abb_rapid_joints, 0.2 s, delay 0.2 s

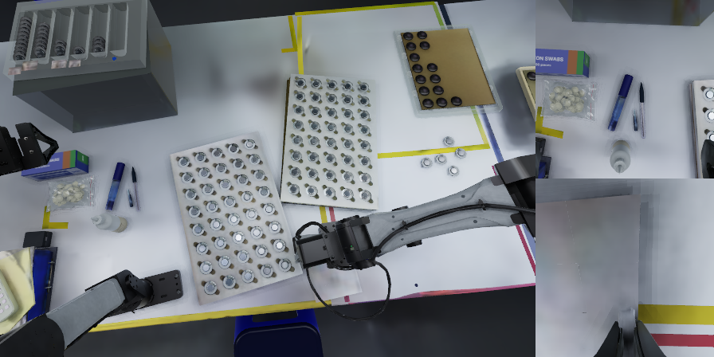R joints 91 77 35 -50 0 6, -2 -157 27, 0 -3 -100, 100 -9 0, 8. L joints 13 78 98 -83 6 11, 280 379 319, 47 -1 -88, -1 -100 1, 98. Camera 3 2 743, 28 -6 -96, -24 -97 -1
T_ROB_R: MoveAbsJ [90.5,77.3,35.4,-49.5,0.1,6.0], vmax, fine, tool0;
T_ROB_R: g_MoveTo 8.3;
T_ROB_L: MoveAbsJ [12.6,77.6,98.0,-83.0,6.5,11.5], vmax, fine, tool0;
T_ROB_L: g_MoveTo 98.2;

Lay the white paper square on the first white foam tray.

T_ROB_R: MoveAbsJ [98.2,73.1,57.4,-75.1,-0.1,14.6], vmax, fine, tool0;
T_ROB_R: g_MoveTo 0.0;
